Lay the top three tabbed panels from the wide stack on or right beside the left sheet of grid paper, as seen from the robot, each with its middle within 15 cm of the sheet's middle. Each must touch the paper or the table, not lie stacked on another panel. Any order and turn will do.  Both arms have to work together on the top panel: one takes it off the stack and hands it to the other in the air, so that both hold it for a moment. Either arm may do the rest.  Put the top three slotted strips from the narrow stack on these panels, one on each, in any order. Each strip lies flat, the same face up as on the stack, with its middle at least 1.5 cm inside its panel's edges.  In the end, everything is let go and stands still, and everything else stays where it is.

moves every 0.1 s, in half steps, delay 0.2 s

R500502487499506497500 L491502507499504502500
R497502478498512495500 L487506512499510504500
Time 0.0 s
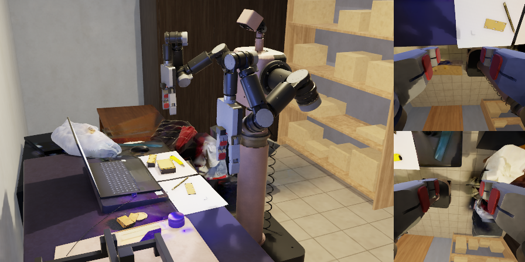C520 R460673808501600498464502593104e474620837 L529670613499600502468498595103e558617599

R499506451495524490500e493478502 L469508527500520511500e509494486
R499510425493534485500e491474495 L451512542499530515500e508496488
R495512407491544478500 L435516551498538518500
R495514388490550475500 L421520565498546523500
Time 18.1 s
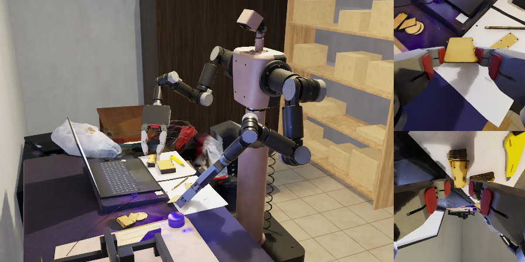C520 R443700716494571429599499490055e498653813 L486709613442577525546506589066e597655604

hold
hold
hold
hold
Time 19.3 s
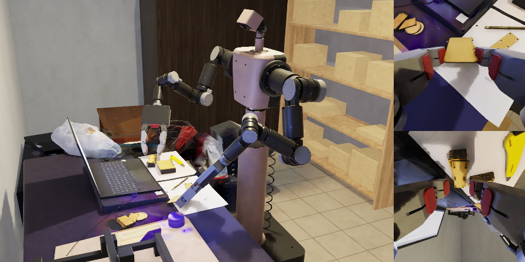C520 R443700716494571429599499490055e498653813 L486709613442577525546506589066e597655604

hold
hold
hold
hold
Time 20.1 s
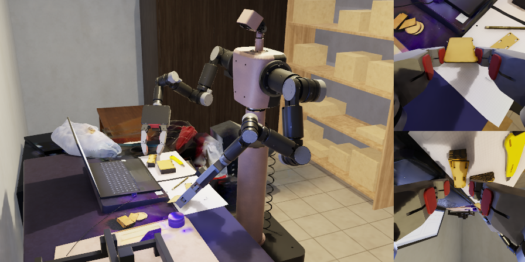C520 R443700716494571429599499490053e498653813 L486709613442577525546506589066e597655604

hold
hold
hold
hold
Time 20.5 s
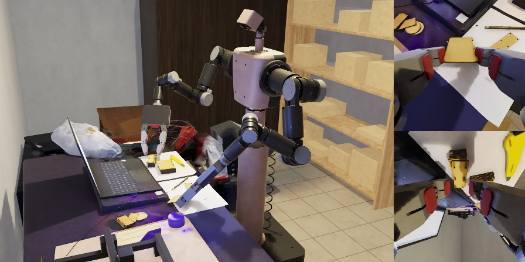C520 R443700716494571429599499490052e498653813 L486709613442577525546506589066e597655604

hold
hold
hold
hold
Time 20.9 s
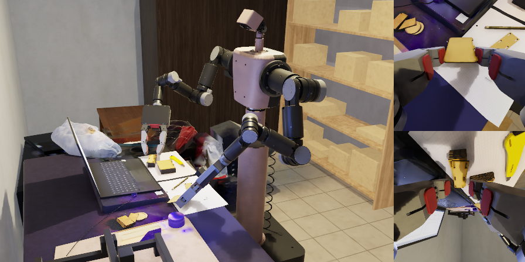C520 R443700716494571429599499490055e498653813 L486709613442577525546506589066e597655604

hold
hold
hold
hold
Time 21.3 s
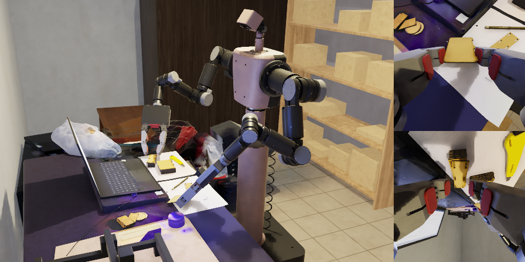C520 R443700716494571429599499490056e498653813 L486709613442577525546506589066e597655604

hold
hold
hold
hold
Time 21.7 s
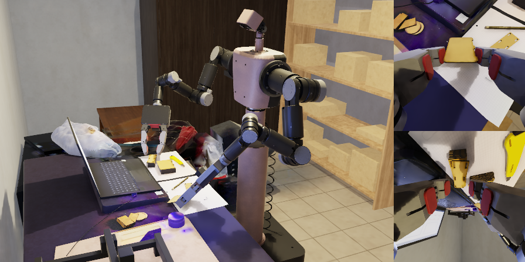C520 R443700716494571429599499490057e498653813 L486709613442577525546506589066e597655604

hold
hold
hold
hold
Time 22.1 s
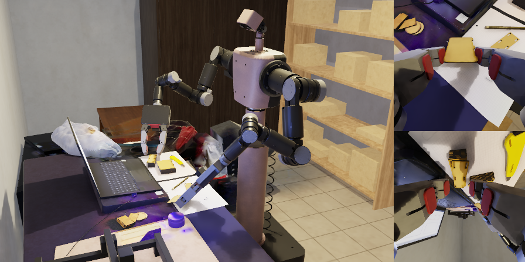C520 R443700716494571429599499490056e498653813 L486709613442577525546506589066e597655604

hold
hold
hold
hold
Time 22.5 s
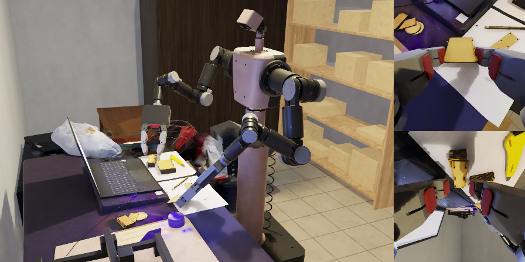C520 R443700716494571429599499490054e498653813 L486709613442577525546506589066e597655604

hold
hold
hold
hold
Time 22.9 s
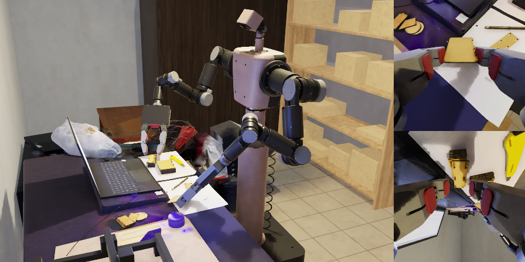C520 R443700716494571429599499490053e498653813 L486709613442577525546506589066e597655604

hold
hold
hold
hold
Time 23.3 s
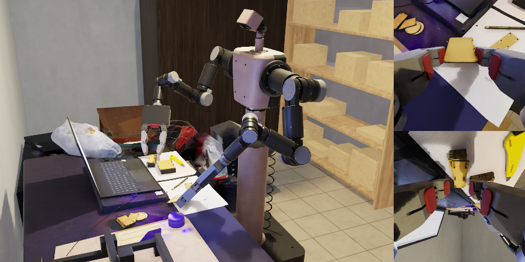C520 R443700716494571429599499490053e498653813 L486709613442577525546506589066e597655604

hold
hold
hold
hold
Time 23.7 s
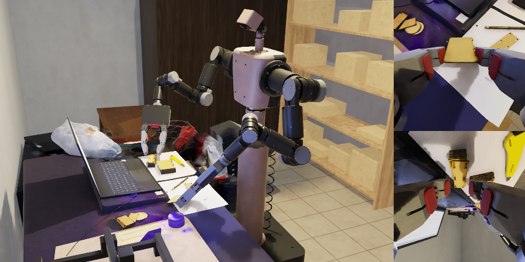C520 R443700716494571429599499490053e498653813 L486709613442577525546506589066e597655604

hold
hold
hold
hold
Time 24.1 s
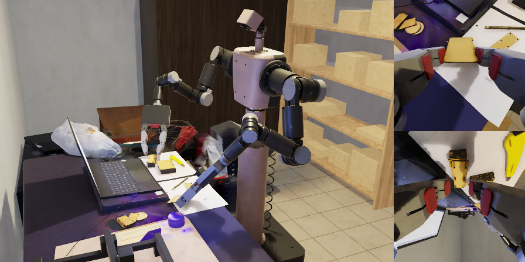C520 R443700716494571429599499490056e498653813 L486709613442577525546506589066e597655604

hold
hold
hold
hold
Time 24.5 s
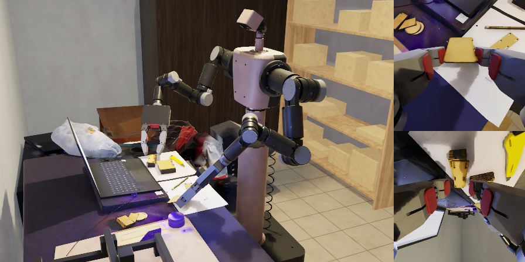C520 R443700716494571429599499490057e498653813 L486709613442577525546506589066e597655604

hold
hold
hold
hold
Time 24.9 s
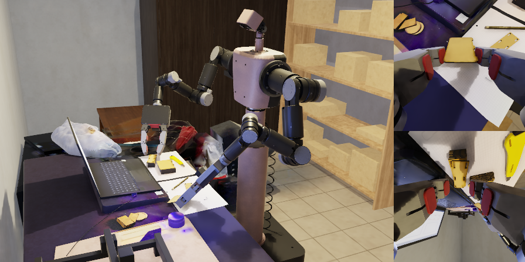C520 R443700716494571429599499490056e498653813 L486709613442577525546506589066e597655604

hold
hold
hold
hold
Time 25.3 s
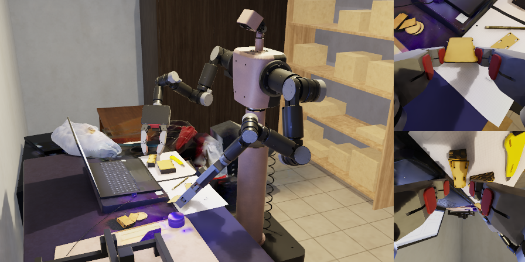C520 R443700716494571429599499490054e498653813 L486709613442577525546506589066e597655604

hold
hold
hold
hold
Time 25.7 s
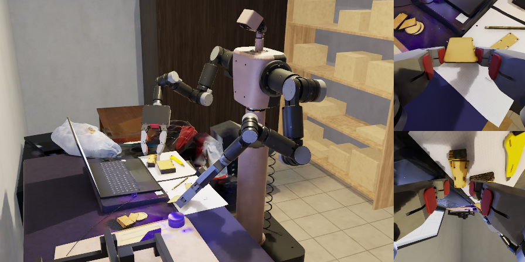C520 R443700716494571429599499490053e498653813 L486709613442577525546506589066e597655604

hold
hold
hold
hold
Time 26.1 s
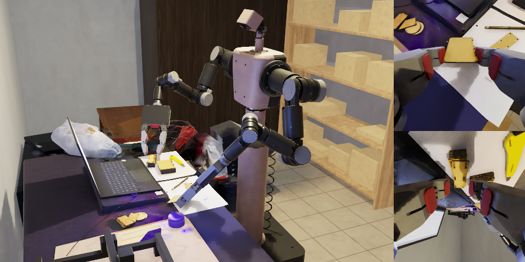C520 R443700716494571429599499490052e498653813 L486709613442577525546506589066e597655604

hold
hold
hold
hold
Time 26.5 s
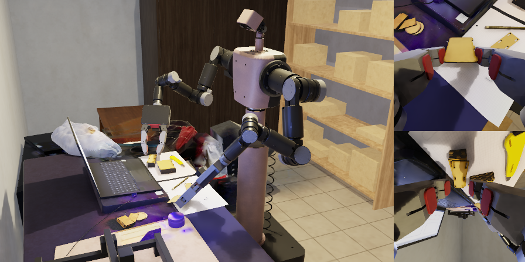C520 R443700716494571429599499490055e498653813 L486709613442577525546506589066e597655604

hold
hold
hold
hold
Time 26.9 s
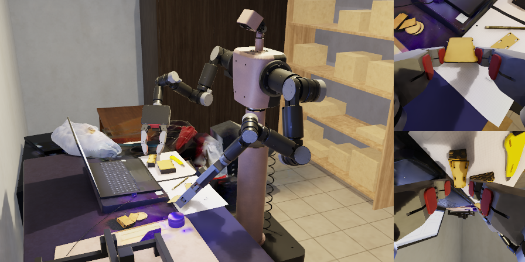C520 R443700716494571429599499490057e498653813 L486709613442577525546506589066e597655604

hold
hold
hold
hold
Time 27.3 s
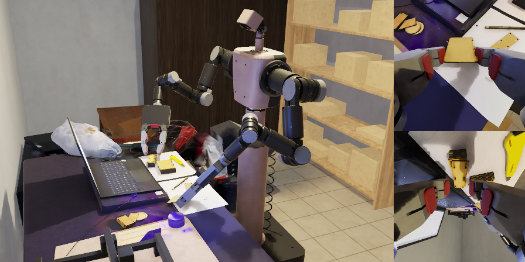C520 R443700716494571429599499490056e498653813 L486709613442577525546506589066e597655604

hold
hold
hold
hold
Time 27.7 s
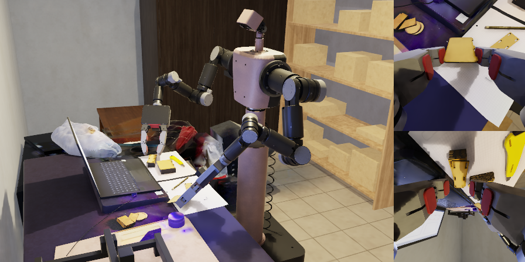C520 R443700716494571429599499490055e498653813 L486709613442577525546506589066e597655604

hold
hold
hold
hold
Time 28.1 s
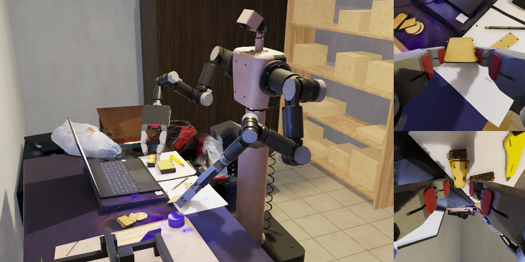C520 R443700716494571429599499490053e498653813 L486709613442577525546506589066e597655604

hold
hold
hold
hold
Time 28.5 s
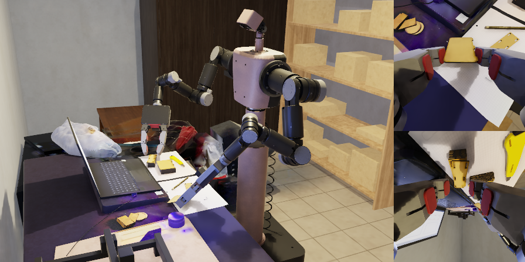C520 R443700716494571429599499490053e498653813 L486709613442577525546506589066e597655604

hold
hold
hold
hold
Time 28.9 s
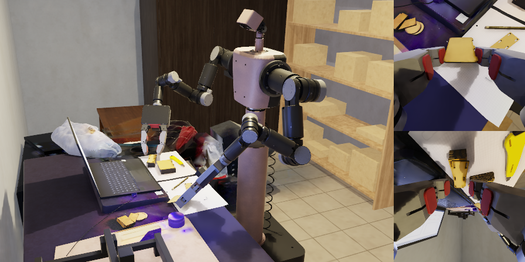C520 R443700716494571429599499490052e498653813 L486709613442577525546506589066e597655604

hold
hold
hold
hold
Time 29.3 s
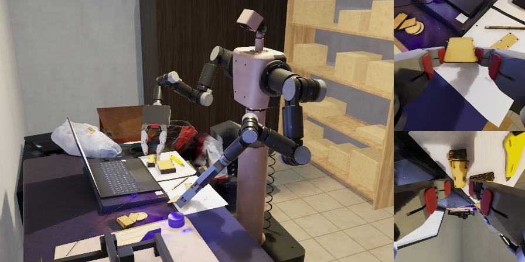C520 R443700716494571429599499490055e498653813 L486709613442577525546506589066e597655604

hold
hold
hold
hold
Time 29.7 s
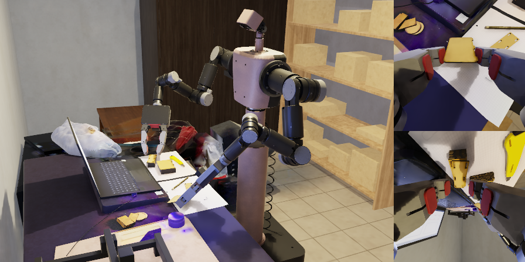C520 R443700716494571430599499490056e498653813 L486709613442577525546506589066e597655604

hold
hold
hold
hold
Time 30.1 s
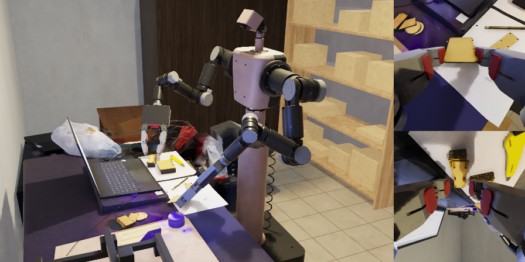C520 R443700716494571430599499490057e498653813 L486709613442577525546506589066e597655604

hold
hold
hold
hold
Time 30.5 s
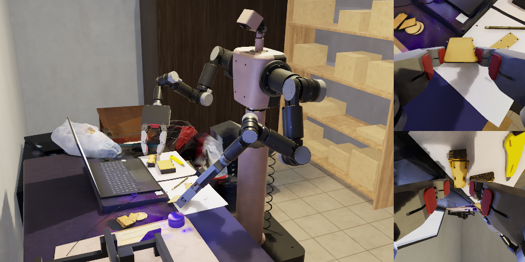C520 R443700716494571430599499490056e498653813 L486709613442577525546506589066e597655604

hold
hold
hold
hold
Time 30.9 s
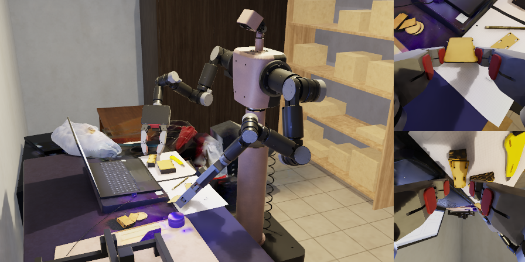C520 R443700716494571430599499490055e498653813 L486709613442577525546506589066e597655604

hold
hold
hold
hold
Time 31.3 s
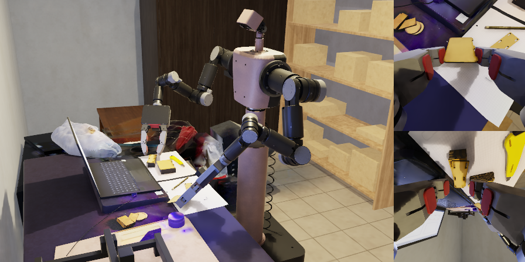C520 R443700716494571430599499490053e498653813 L486709613442577525546506589066e597655604

hold
hold
hold
hold
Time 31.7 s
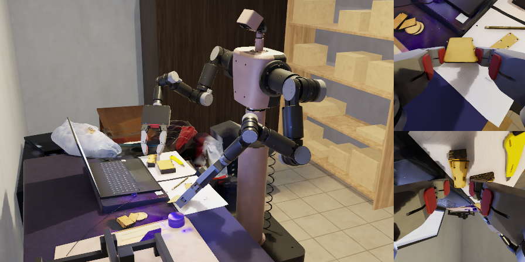C520 R443700716494571430599499490053e498653813 L486709613442577525546506589066e597655604

hold
hold
hold
hold
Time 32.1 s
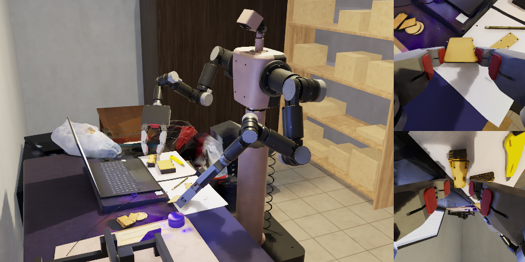C520 R443700716494571430599499490052e498653813 L486709613442577525546506589066e597655604

hold
hold
hold
hold
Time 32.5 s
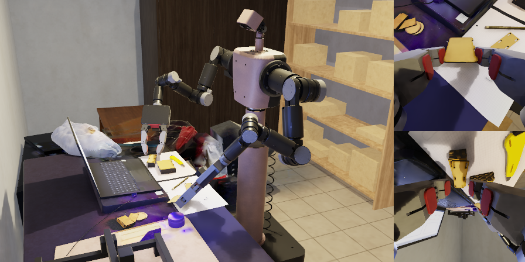C520 R443700716494571430599499490056e498653813 L486709613442577525546506589066e597655604

hold
hold
hold
hold
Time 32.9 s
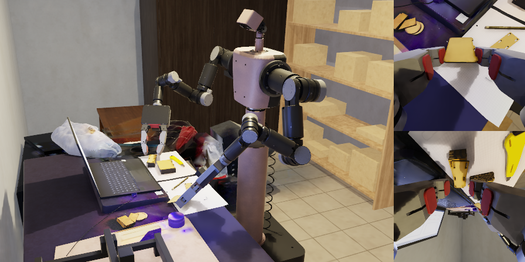C520 R443700716494571430599499490056e498653813 L486709613442577525546506589066e597655604

hold
hold
hold
hold
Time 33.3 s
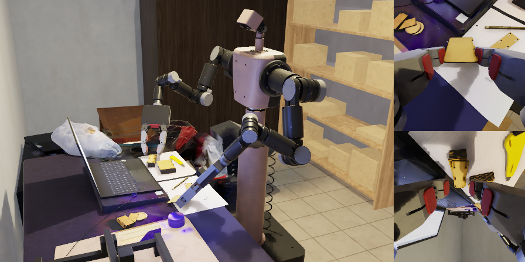C520 R443700716494571430599499490054e498653813 L486709613442577525546506589066e597655604

hold
hold
hold
hold
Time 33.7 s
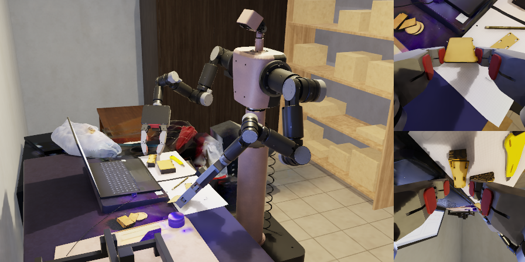C520 R443700716494571430599499490053e498653813 L486709613442577525546506589066e597655604

hold
hold
hold
hold
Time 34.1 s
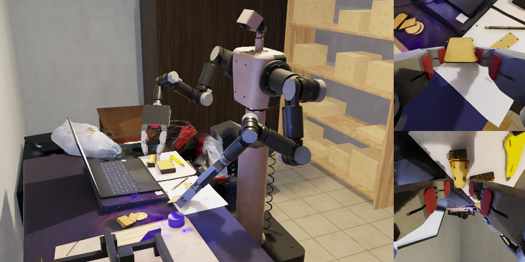C520 R443700716494571430599499490053e498653813 L486709613442577525546506589066e597655604

hold
hold
hold
hold
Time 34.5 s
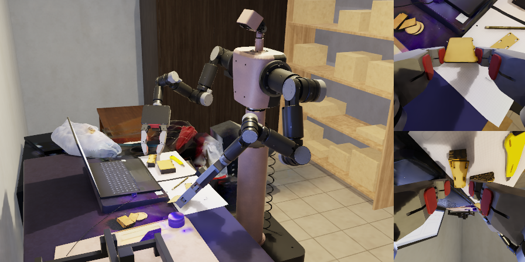C520 R443700716494571430599499490053e498653813 L486709613442577525546506589066e597655604

hold
hold
hold
hold
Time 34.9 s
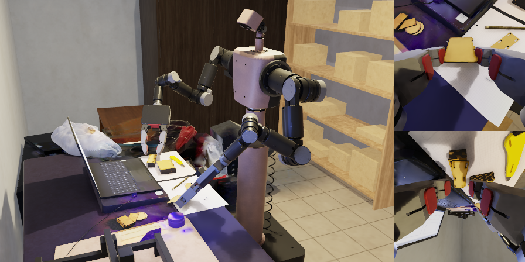C520 R443700716494571430599499490056e498653813 L486709613442577525546506589066e597655604

hold
hold
hold
hold
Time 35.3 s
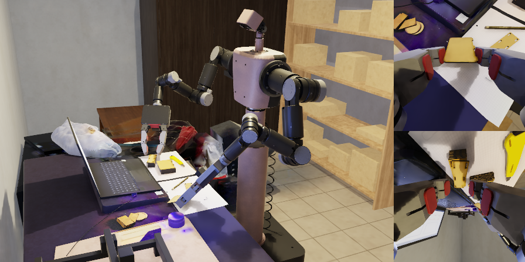C520 R443700716494571430599499490057e498653813 L486709613442577525546506589066e597655604

hold
hold
hold
hold
